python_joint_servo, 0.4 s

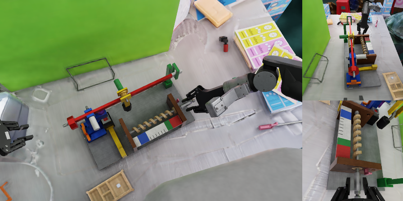R joints 27 60 -67 -85 4 -24 31, 353 -146 74, 17 74 -65, 90 15 41, 25. L joints -94 77 130 -77 -57 -25 -65, 375 322 228, 11 -77 -63, -99 -12 -3, 25. Camera 117 64 928, 32 -11 -94, -32 -95 0
right.servo_j([0.474, 1.042, -1.173, -1.484, 0.072, -0.426, 0.540])
right.gripper.move(0.025)
left.servo_j([-1.647, 1.335, 2.261, -1.339, -0.999, -0.443, -1.130])
left.gripper.move(0.025)

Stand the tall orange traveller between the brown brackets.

right.servo_j([0.485, 1.206, -1.136, -1.620, 0.085, -0.474, 0.550])
left.servo_j([-1.689, 1.395, 2.270, -1.390, -0.743, -0.509, -1.075])
left.gripper.move(0.026)
